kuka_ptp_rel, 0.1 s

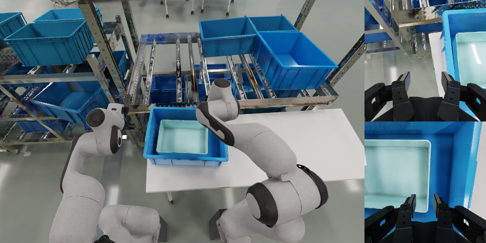R joints 28 -15 -15 -131 1 117 -28, 457 -141 256, -1 7 -100, -8 -99 -7, 30. L joints -7 -41 14 -150 5 134 -33, 433 298 313, 42 -6 -90, -14 -99 -1, 51. Camera -104 6 1182, 54 0 -84, -4 -100 -3

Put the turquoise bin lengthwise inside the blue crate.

R: PTP_REL {A1 -0.11, A2 0.00, A3 0.08, A4 0.03, A5 0.02, A6 -0.03, A7 -0.04}
R: GRIP(30.0)
L: GRIP(50.8)
